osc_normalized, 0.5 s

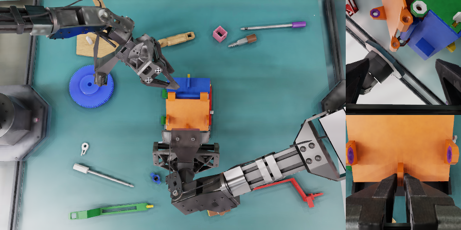R -31 -9 44, 76 -3 -65, -3 -100 1, 6. L 88 27 123, -40 -66 -64, 75 17 -64, 70. Camera -156 -7 792, 22 4 -97, 0 -100 -5

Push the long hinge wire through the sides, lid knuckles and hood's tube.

[0.004, -0.002, -0.067, 0.018, 0.001, -0.001, 1.00, 0.000, 0.000, 0.000, 0.000, 0.000, 0.000, -0.91]
